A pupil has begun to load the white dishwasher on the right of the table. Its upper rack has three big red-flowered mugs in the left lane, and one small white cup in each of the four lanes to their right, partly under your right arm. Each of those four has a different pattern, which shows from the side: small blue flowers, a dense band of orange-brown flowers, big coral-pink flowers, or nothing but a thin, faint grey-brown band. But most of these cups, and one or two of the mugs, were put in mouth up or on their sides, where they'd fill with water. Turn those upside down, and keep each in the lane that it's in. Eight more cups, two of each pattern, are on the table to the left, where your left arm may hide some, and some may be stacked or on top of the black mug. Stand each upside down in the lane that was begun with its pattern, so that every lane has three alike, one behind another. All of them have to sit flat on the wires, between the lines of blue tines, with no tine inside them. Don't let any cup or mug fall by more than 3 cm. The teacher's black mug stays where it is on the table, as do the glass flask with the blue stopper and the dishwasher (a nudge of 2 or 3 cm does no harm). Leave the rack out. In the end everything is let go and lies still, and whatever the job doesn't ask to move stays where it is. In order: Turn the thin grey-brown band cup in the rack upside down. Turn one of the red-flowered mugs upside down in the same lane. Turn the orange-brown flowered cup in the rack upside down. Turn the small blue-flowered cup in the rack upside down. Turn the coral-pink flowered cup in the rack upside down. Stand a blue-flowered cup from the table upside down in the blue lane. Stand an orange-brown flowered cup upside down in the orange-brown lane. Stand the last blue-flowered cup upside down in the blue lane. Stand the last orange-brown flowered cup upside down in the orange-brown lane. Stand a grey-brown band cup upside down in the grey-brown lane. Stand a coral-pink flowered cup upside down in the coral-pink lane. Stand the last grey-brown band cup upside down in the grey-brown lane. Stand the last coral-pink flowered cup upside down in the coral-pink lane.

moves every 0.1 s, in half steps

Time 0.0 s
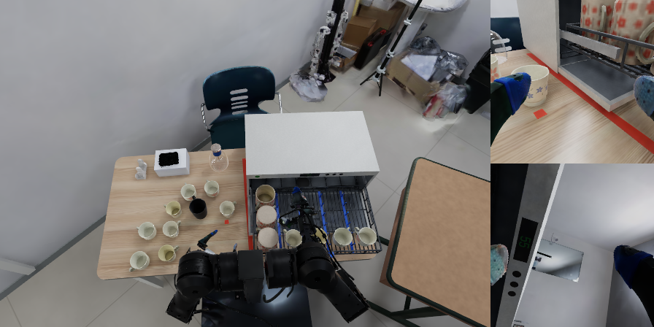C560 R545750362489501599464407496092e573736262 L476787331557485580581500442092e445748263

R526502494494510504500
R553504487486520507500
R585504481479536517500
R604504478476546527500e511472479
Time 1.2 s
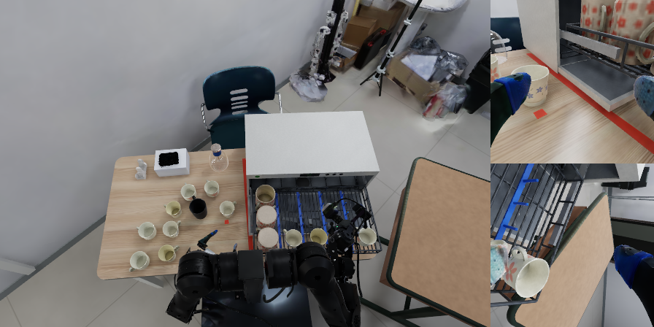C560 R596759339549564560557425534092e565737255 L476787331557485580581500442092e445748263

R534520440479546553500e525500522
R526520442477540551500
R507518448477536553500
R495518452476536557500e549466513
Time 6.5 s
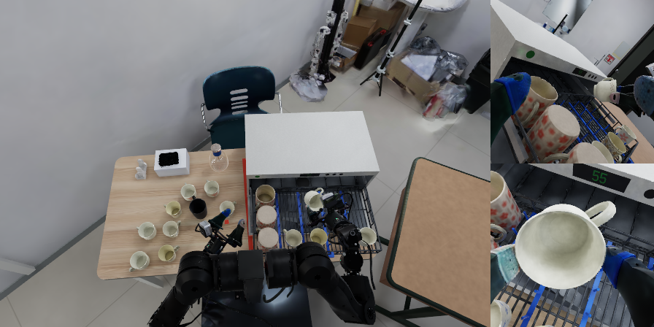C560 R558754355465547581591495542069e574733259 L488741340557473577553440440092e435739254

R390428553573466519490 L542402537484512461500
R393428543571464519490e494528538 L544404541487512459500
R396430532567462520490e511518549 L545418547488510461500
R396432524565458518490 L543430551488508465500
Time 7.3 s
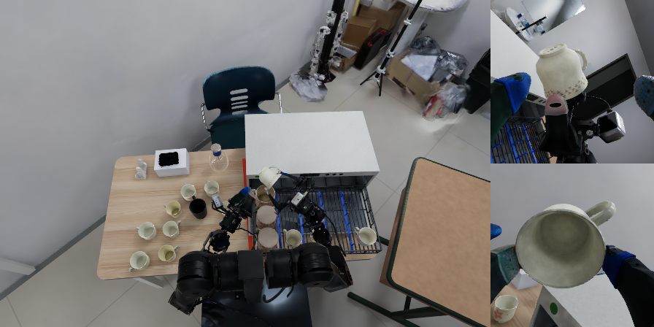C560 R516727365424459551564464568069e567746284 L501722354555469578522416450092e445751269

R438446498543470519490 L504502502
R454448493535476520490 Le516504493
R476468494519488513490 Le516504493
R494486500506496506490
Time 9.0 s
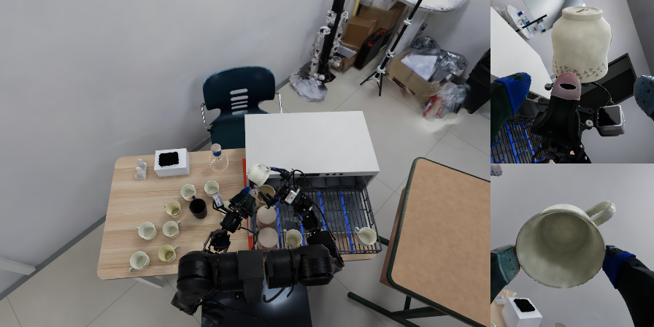C560 R508719364423444530559457569069e564747295 L502722355555470578522415452092e448751269

L517480517496498502500
L524476528496498502500
L528480538
L528482538502500500500
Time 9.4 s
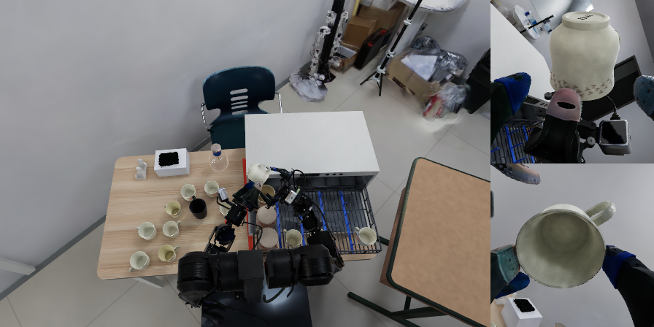C560 R508719364423444530559457569069e564747295 L506721361554474580525414456092e452754275

L526486536
L520484525
L515490517500500500500
L507496508
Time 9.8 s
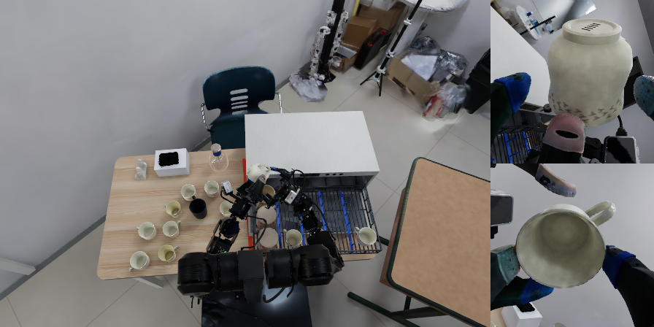C560 R508719364423444530559457569069e564747295 L509719365553475581525414456092e456755281

L504496502
hold
hold
hold
L502498500500502500460
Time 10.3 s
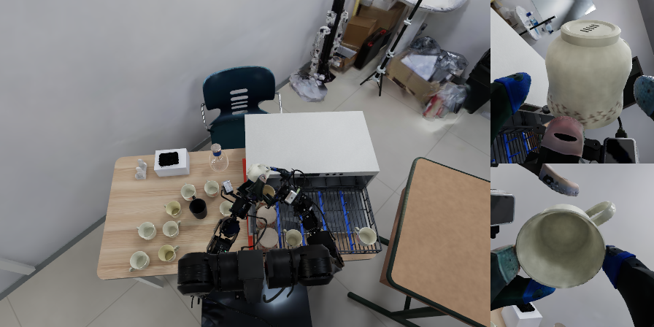C560 R508719364423444530559457569069e564747295 L509719365554474581525414456085e456755281

L502498500500502500460
L500500500500500500460
L500502500498500500460
L500502500498500500460
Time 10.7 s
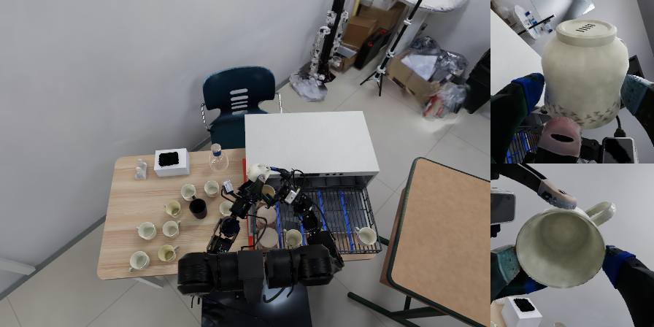C560 R508719364423444531559457569069e564747295 L509719365554474580525414455068e456755282

L500502500500500500460
hold
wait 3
R502500500500500500524
R502500500500500500524
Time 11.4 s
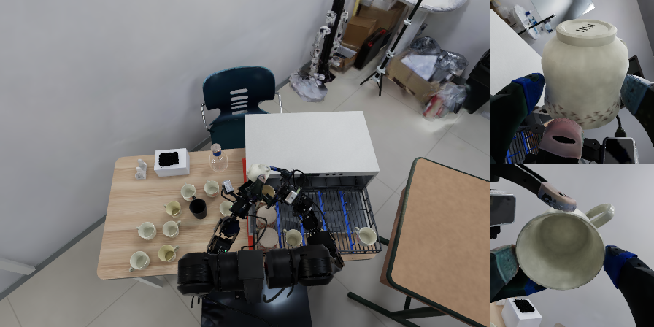C560 R508719363424443530559457569079e564747295 L509720366554475580525414456068e456754282

R512514497500502498520 L504508504507500512490
R522532497496502494500 L506514506518502525490
R541548491493504492500e539482482 L506516506531502542490
R551556485491504491500e544478477 L505520508539500553490
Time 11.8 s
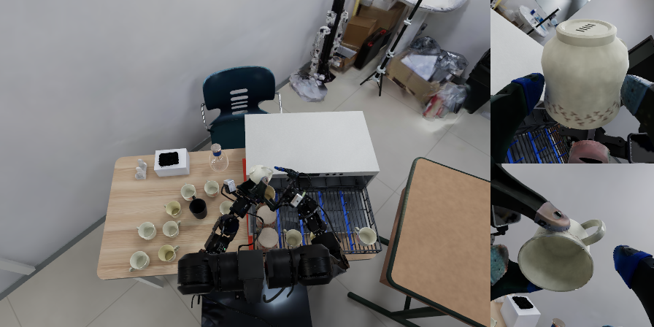C560 R514722361424443531559457568091e568745292 L511724366560477577542427446068e452754285

R552546471475506486500 L507514508544502559490
R550532463459512483500 L505510508548502561490e449478545
R542522463449514481500 L503506508552502561490
R532524472441514478500 L503506508552502561490
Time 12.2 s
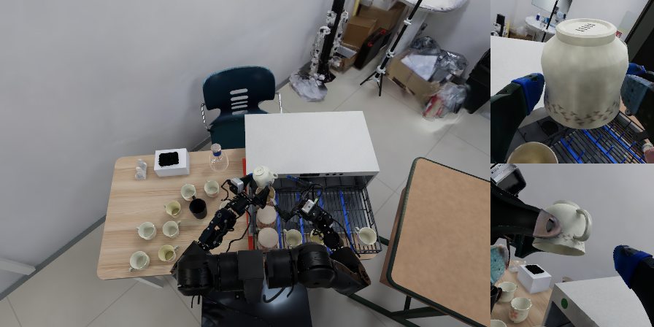C560 R525728356424463553563472572091e579736279 L513728367570482569563470428068e443750292

R519520483443514480500e555418451 L503506510552502561490
R511514491449512483500e548420471 L505506508552504561490
R496514504461508488500 L507506508552504561490
R489510515472508492500 L507508508552502561490
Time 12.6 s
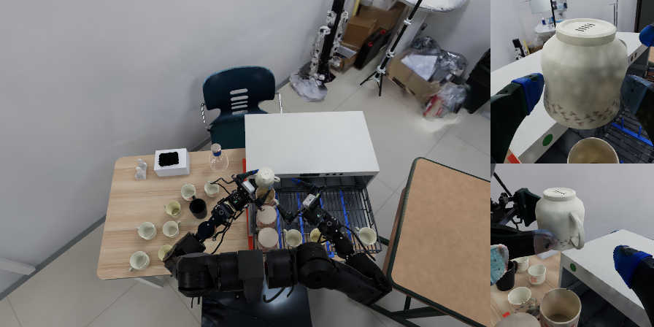C560 R527730357427488567568490572091e586725272 L516731368578493562562524425068e438745299

R493512514484506495500 L507510508548502559490
R499510508492504496500 L507510508545502555490
R502512504494502496500 L505508510537500542490
R500508502 L503506510532500534490
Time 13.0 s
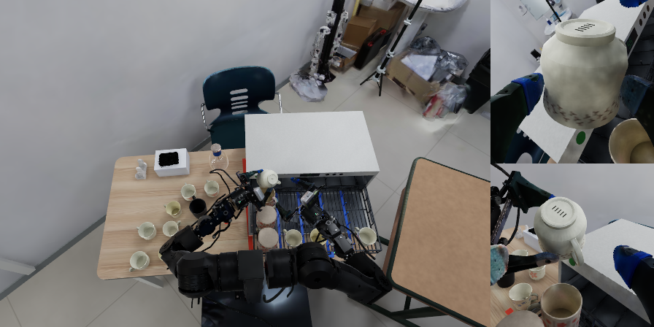C560 R527731358429493570570493571091e587725273 L518735369579504561545562436068e435742304

R500506502 L501500508519500519490
R500506502 L498494506508500506490
R500508500 L498492502
R500508500 L500492500
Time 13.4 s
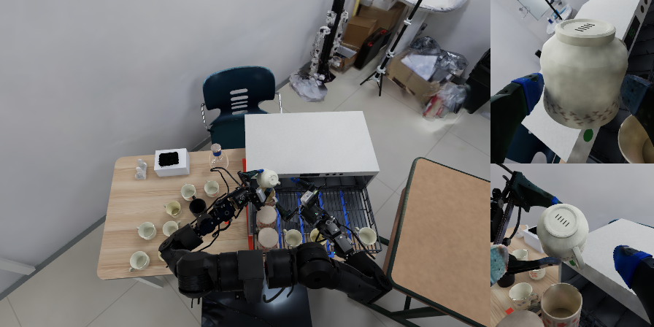C560 R527731358429493570570493571091e587724273 L518736370579507561541568439068e435741305

R500506500 L500492500
R500504500 L500492500
L500492500
L500494500
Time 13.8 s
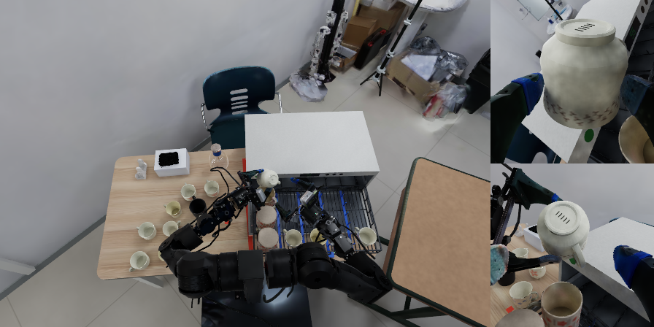C560 R527732358429494570570493571091e587724273 L518736370579506561541568439068e435741305

L500496500
hold
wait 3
R486498507498502506500
R473496512495504512500
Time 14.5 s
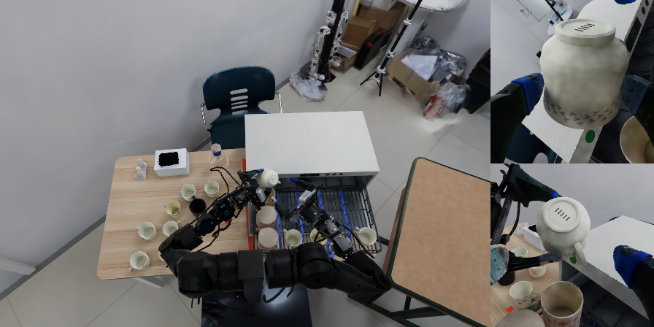C560 R525732359429494571571495571091e586726274 L518735370579506561541568440068e435741305

R469494522495502510500
R470490528500502506500
R474490532
R472494530
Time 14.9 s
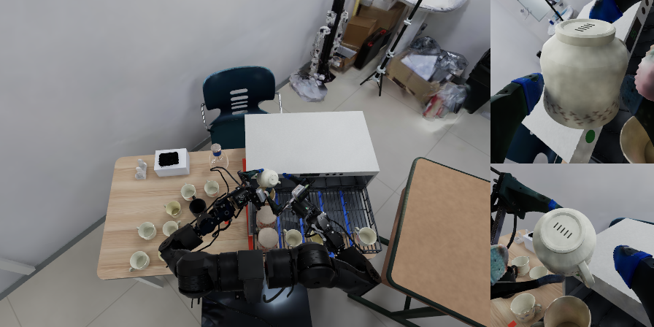C560 R520732364430493571572499570091e583732279 L518735370579506561541568440068e435741305

R478498525500500500500
R487500517498502498500
R495502510
R496498502
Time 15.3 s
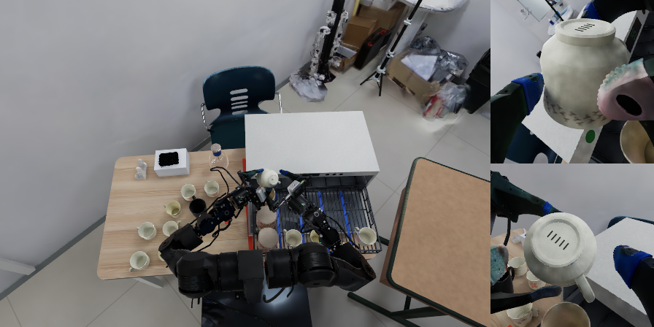C560 R517732367431495572572499569091e581735283 L518735370579506561541568440068e435741305

hold
hold
R498498500502500500460
R498500500502500502460
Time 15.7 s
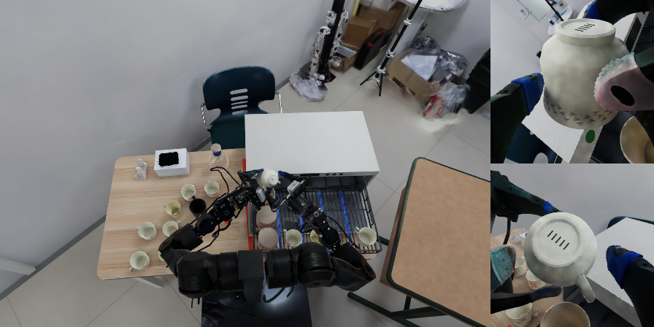C560 R517732367431495572572499569071e581735283 L518735370579506561541568440068e435741305

R498498500500500502460
R500498500500500500460
R500498500500500500460
R500498500500500500460
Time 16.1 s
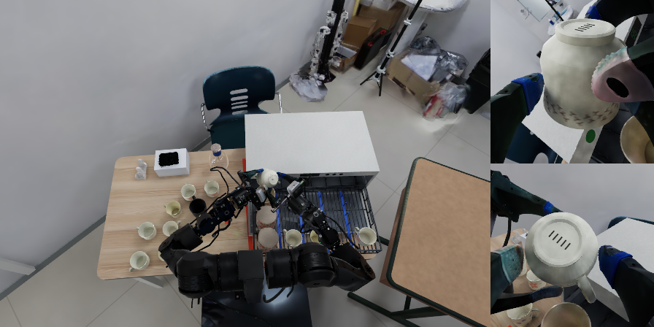C560 R517732367431495572572499569064e581735283 L518735370579506561541568440068e435741305

hold
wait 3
L500500500500500500524
L500500500500500500524
L485500487500500500520
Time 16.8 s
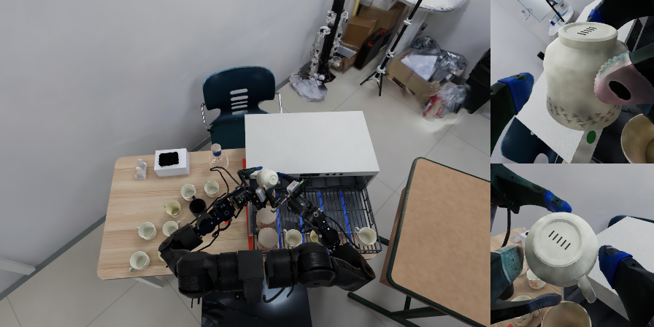C560 R517732367431495572572499569064e581735282 L517735369579505561542569440089e434740304

L469502476
R524522496494510502490 L448504463496498506500
R549546493488522503490 L437508456491498509500
R579576489480536503490 L443512458471496514500
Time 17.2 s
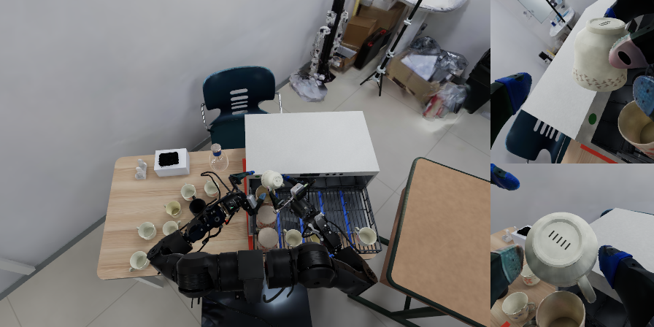C560 R524737367439497579579503561064e581733278 L509733362579509561541567438091e427737299

R597584486476544500490 L454520463453494521500
R619584489470550494490 L476524470443492520500
R629576492471550490490 L489532479439490520500
R640562499469548484490 L507536490437486516500
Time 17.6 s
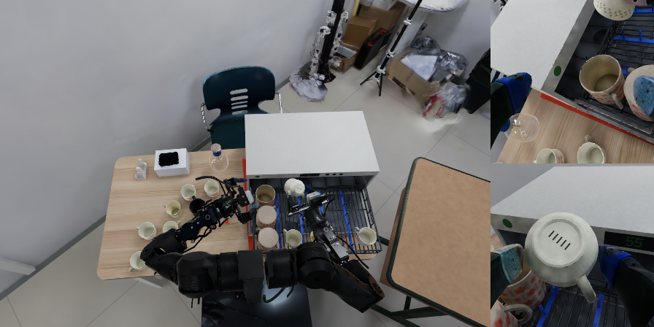C560 R547752366469516594595509530064e582729268 L503741357570546555539540417091e425734301

R646556503465544482490 L520530501439484512500
R655540514463538480490e512480501 L539530512441480508500
R659532520461534480490e517482517 L551532521441476508500
R645528527459524483490 L558534530443470514500
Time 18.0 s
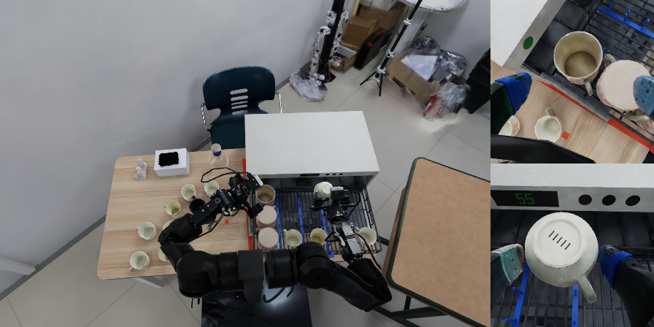C560 R577761368497544589600501503064e585724269 L508749361555572541555506417091e438735315

R624528530457514487490 L560536538446464523500
R573530519466504496490 L554528535460464528500
R530540502474498502490 L544522533472464532500e586438566
R499534492484494505490 L525520520484472527500e553444545
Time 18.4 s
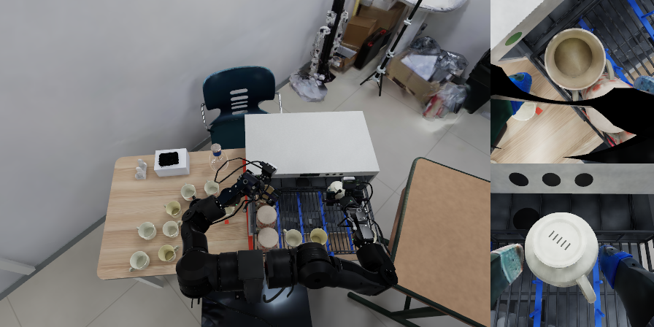C560 R589768370499563578600500501064e590720278 L516757368530590530576496436091e455729327

R502512496494498502490 L505518512493480522500
R502498502 L498512504495490512500
L498508500498498506500
hold
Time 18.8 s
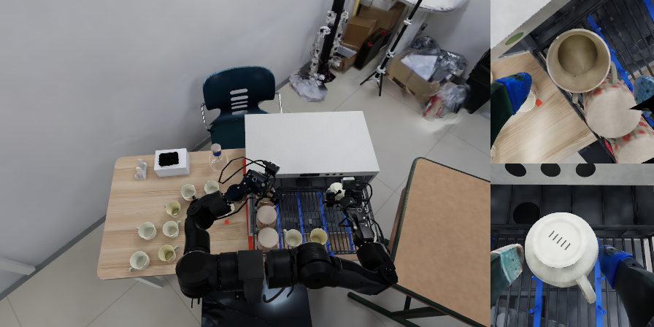C560 R589769370498564577600501502064e590720278 L516759369523593529581499441091e459725330

hold
hold
L500518502498492502500
L500534506496484504500
L500548504498488502500
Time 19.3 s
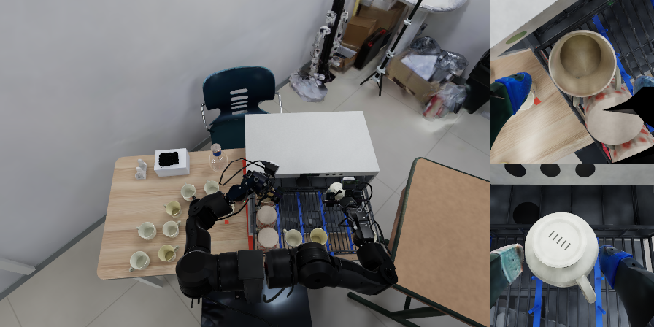C560 R589769370498564577600501502064e590720278 L516762370519593530584500446091e460726330

L502554502500494500500e498512494
L500538498e494504498
L494518498
L496504502
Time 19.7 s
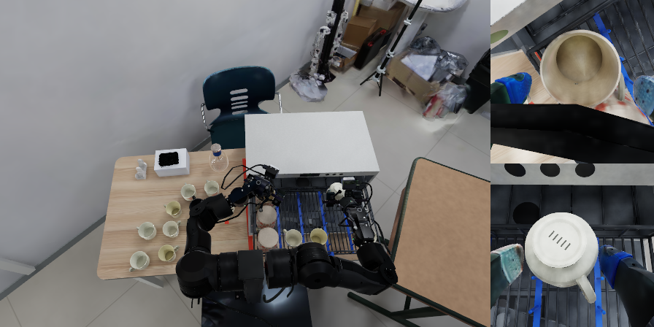C560 R589769370498564577600501502064e590720278 L517768370519593530585500447091e460727329

hold
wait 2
R492512503500506502490 L496504502
R484524507502512502490 L496506502
R492540503500512502490 L496512500498500498500
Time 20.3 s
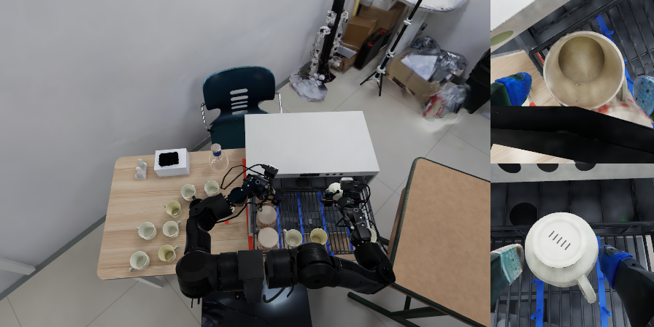C560 R587772371501564576600501497064e589722279 L516768371519593531585500448091e459727329

R502546500500510500490 L498518498
R510546501500508498490 L498526496
R504548500 L498528496
R500544502 L498538496498500502500
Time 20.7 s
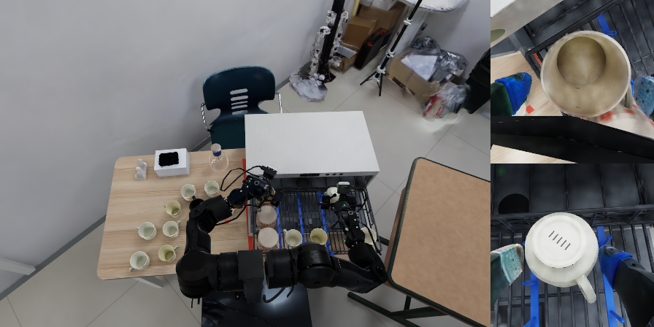C560 R588781371505565576600501494064e586728280 L516773371520593530586499449091e459729328

R500542502 L498548494
R500530502 L500538494
R500524502502498500490 L502524498
R498514502 L506510500
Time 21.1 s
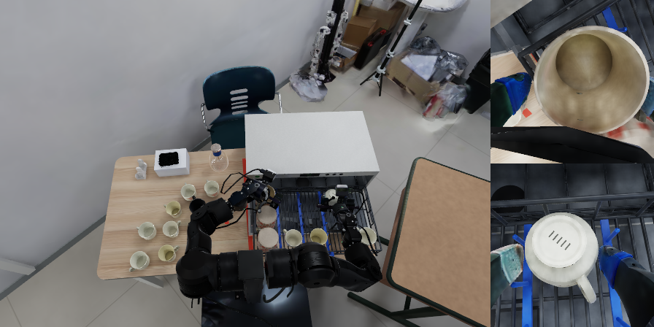C560 R588787371504564576600501494064e584731282 L515779371519594529586499449091e460731326

R498508502 L504502500
R498506500
R498504500
R496504500
